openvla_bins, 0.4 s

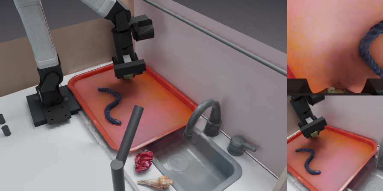R -54 -71 924, 11 78 62, -97 21 -9, 32. Camera 557, 0 -78 -63

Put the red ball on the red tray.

134 119 124 129 132 123 255
